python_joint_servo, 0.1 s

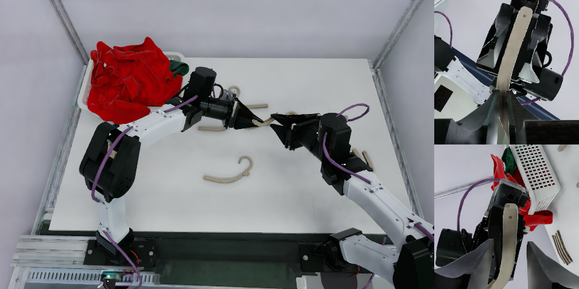R joints 20 62 36 6 -9 97, 329 -128 216, 82 45 -35, -39 0 -92, 32. L joints -32 109 78 1 57 -99, 317 -76 227, -4 -96 -27, 58 -25 78, 11. Camera -156 15 947, 48 2 -87, 3 -100 -1
right.servo_j([0.343, 1.081, 0.634, 0.106, -0.149, 1.689])
right.gripper.move(0.032)
left.servo_j([-0.552, 1.895, 1.366, 0.009, 0.997, -1.737])
left.gripper.move(0.011)

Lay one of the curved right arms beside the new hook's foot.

right.servo_j([0.343, 1.083, 0.634, 0.108, -0.148, 1.689])
left.gripper.move(0.000)
